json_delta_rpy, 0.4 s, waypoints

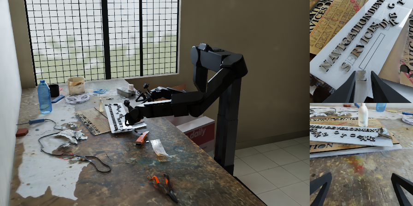R 441 -244 43, 93 -1 -37, -1 -100 1, 99. L 608 53 39, 30 -65 -70, -90 -44 4, 25. Camera 1046 1679 777, -33 -88 -34, -94 35 0

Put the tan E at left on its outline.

{"left": {"position": {"x": 0.9, "y": 3.0, "z": -6.6}, "rotation": {"roll": 0.0, "pitch": 0.3, "yaw": 0.1}, "grip": 0.26}}
